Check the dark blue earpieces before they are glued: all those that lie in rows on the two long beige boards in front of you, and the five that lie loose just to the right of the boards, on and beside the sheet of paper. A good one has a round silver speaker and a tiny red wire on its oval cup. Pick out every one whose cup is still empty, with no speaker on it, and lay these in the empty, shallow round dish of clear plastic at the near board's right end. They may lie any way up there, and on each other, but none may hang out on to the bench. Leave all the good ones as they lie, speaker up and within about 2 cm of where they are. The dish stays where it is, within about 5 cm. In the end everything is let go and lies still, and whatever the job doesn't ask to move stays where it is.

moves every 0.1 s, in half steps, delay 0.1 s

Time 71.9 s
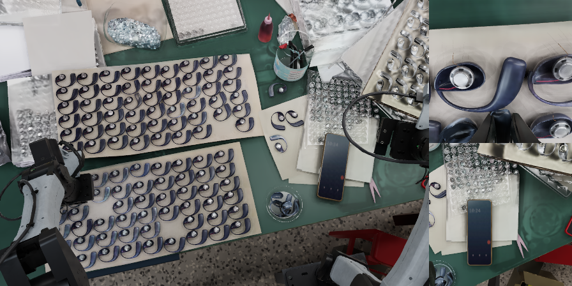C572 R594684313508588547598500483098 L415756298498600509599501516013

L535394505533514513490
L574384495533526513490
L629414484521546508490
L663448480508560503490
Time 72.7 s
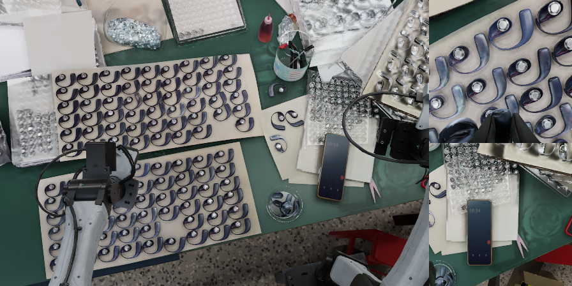C572 R594684313508588547598500483098 L456740296504598520593504463013

L672498473478574504490
L671494477480572504490
L668494476482568506490
L668496474482566506490
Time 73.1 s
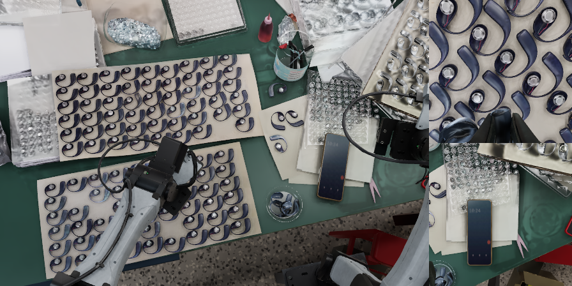C572 R594684313508588547598500483098 L482741295506599509574502433013

L668496470486562505490
L666496470488558503490
L666494468492552501490
L664494468496548498490
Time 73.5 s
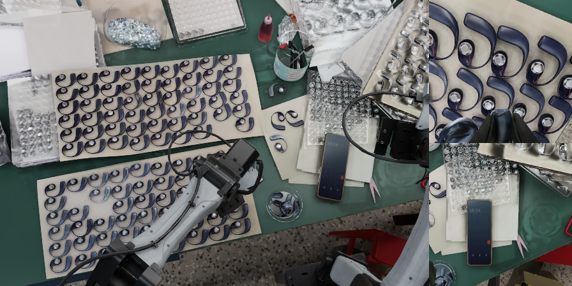C572 R594684313508588547598500483098 L513741293506600504548501412013

L658498469498542496490
L652502471499538494490
L623512480499528494490
L595520489499522494490
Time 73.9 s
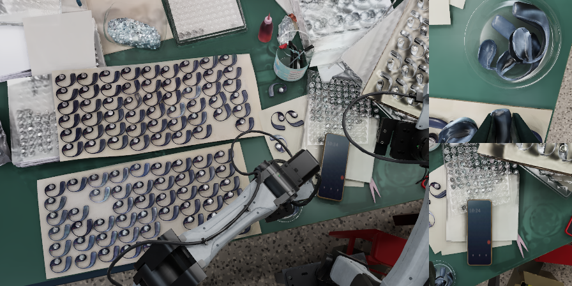C572 R594684313508588547598500483098 L542744290511599505528502404013

L551522485496514498490
L525520486494510501490
L510512483494508503490
L510506483496508500490
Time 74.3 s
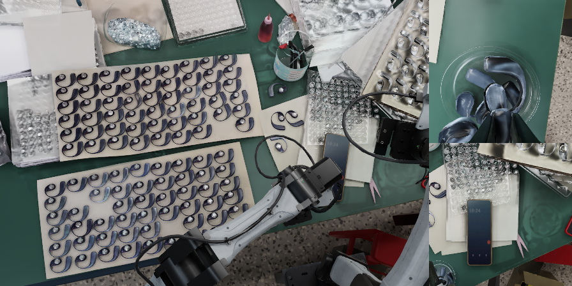C572 R594684313508588547598500483098 L546748289509600503525501403013

L509500487496506500490
L507496487496506500490
L505496487496506498490
L503496488496506498490
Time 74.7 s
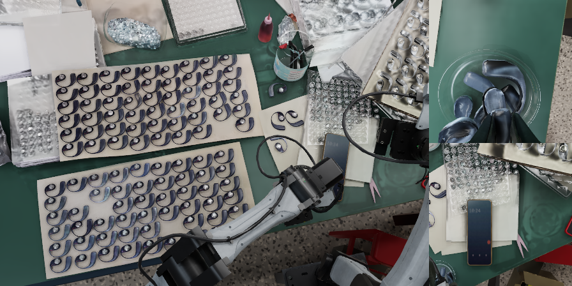C572 R594684313508588547598500483098 L547748289509600503525501403013

L503496488496506500490
L503496488496506500490
L503496490
L503498492
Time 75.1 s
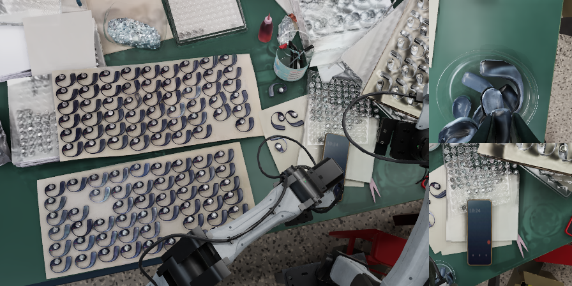C572 R594684313508588547598500483098 L547748288509600502523500403013

L502498496
hold
hold
hold
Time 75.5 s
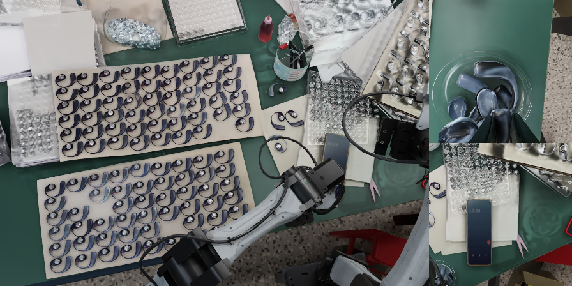C572 R594684313508588547598500483098 L547748288510600502522499402013

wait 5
L500508500
L500514500498498502490
L498520498
L496524498
L498520498498498504490
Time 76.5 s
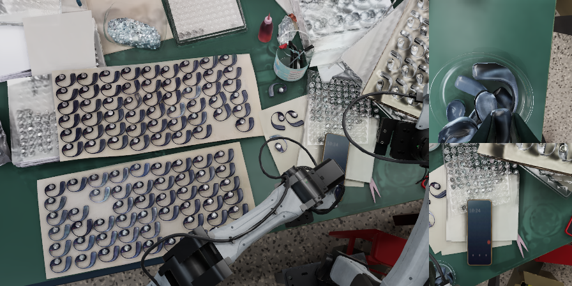C572 R594684313508588547598500483098 L547750288508600501522499402013

L498516498
L498516498
L498510500
L500508500500500502514
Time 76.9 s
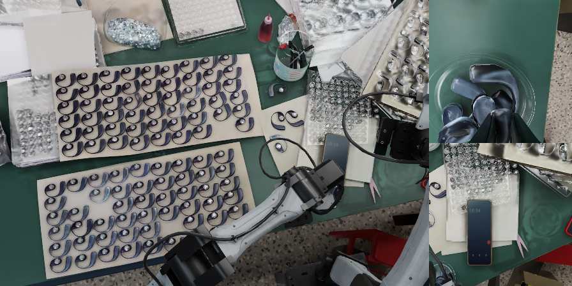C572 R594684313508588547598500483098 L547751288507600500522498402014

L500506500500500500508
L500506500500500500505
hold
L502490502502498498500
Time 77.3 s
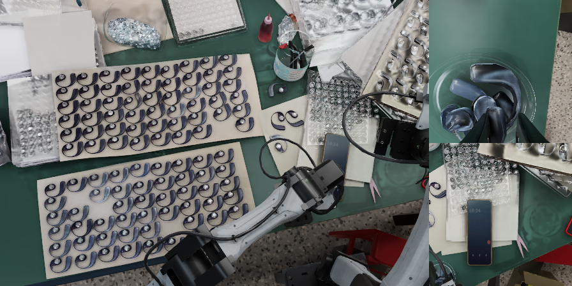C572 R594684313508588547598500483098 L547751288507600500522498402020

L502478502504498496500
L506452503507500489500
L511426507511500485500
L496384496514500479500
L481344486518498474500
L463336475518498474535
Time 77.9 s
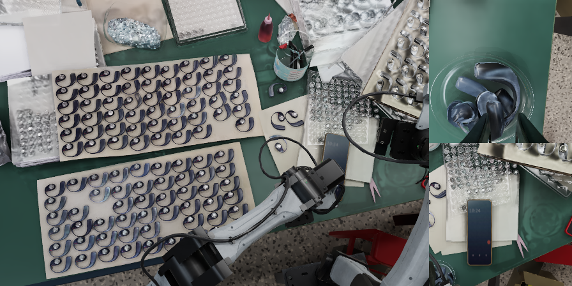C572 R594684313508588547598500483098 L546744287512599503522500402020

L457348472516498476535
L461398474511500485540
L466440479505500491540
L477474486502500498533
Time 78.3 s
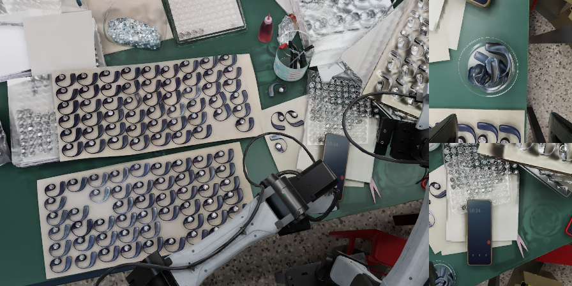C572 R594684313508588547598500483098 L542724284523597511522506403085

L483484490502498498513
L489482493
L492478497
L496472498503500494500
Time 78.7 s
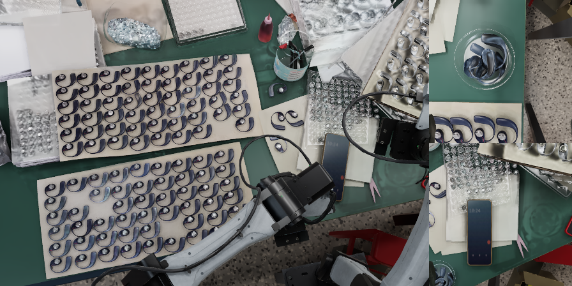C572 R594684313508588547598500483098 L540726283521597509522505403098

L496470498505500493500
L496474498503500494500
L496484498
L500496500
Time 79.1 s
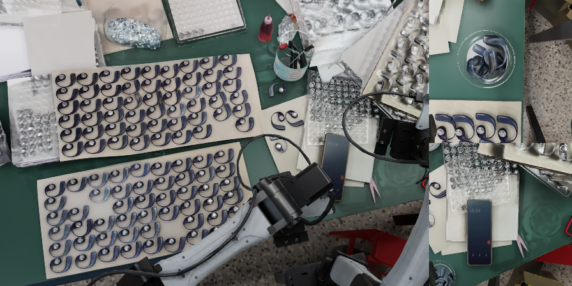C572 R594684313508588547598500483098 L540721283524596512522506403098

L502508500
L502510500
L502510502
L502508500
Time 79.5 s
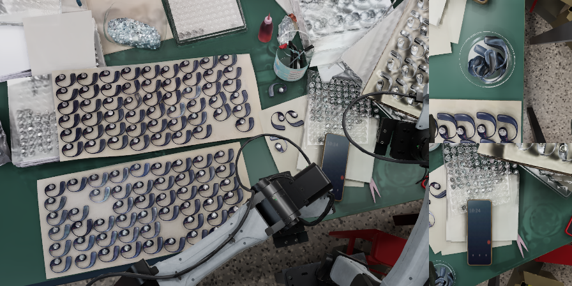C572 R594684313508588547598500483098 L540721283524596512522506403098

L502508500
L502508500
L502506502
L500506502
L500506502
L500506500
L502504500
hold
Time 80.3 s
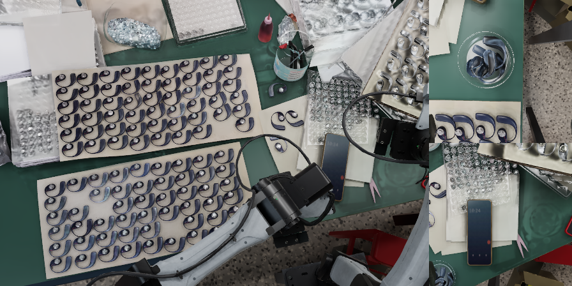C572 R594684313508588547598500483098 L540722283524597511522506403098

hold
hold
hold
hold
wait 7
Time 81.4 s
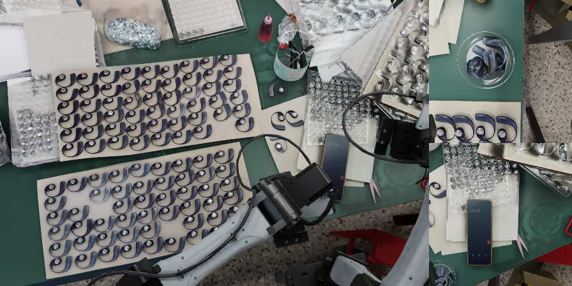C572 R594684313508588547598500482098 L540722283524596511522506403098

hold
hold
hold
hold
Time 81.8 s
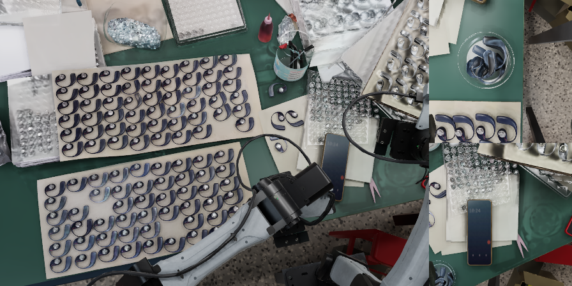C572 R594684313508588547598500482098 L540722283524597511522506403098

done
